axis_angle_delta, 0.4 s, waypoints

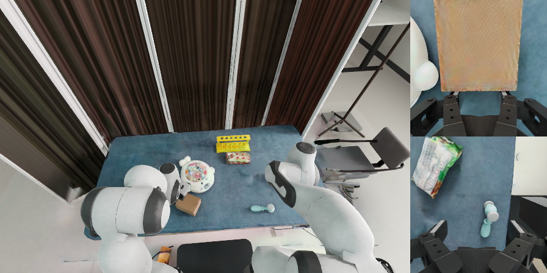R 345 -360 219, 0 0 -100, -100 -2 0, 85. L 399 186 46, 0 0 -100, -89 46 0, 45. Camera -84 22 1152, 64 -1 -76, -6 -100 -3

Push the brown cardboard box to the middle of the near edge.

right position: 0.0 0.0 0.0; gripper: 8.5
left position: -2.4 -4.6 0.0; rotation: 0.26 -0.07 0.96 0.2; gripper: 4.5
